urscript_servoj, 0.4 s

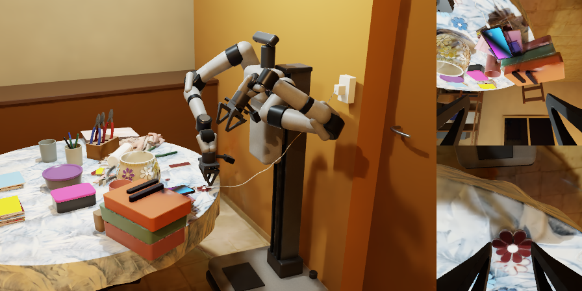R joints -59 18 -92 -103 -39 0 -69, 279 85 34, 1 0 -100, 2 100 0, 45. L joints 51 78 114 -139 18 -68 -87, 277 262 333, 59 1 -81, -3 100 -1, 89. Camera 797 1715 816, -31 -89 -34, -95 33 0
servoj([-1.0293, 0.3129, -1.6076, -1.8016, -0.6835, -0.0083, -1.1956]) # right
rq_move(128) # right
servoj([0.8890, 1.3579, 1.9934, -2.4248, 0.3195, -1.1837, -1.5161]) # left
rq_move(2) # left

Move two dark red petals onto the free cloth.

servoj([-1.0126, 0.3065, -1.6285, -1.8046, -0.7006, 0.0200, -1.1893]) # right
rq_move(125) # right
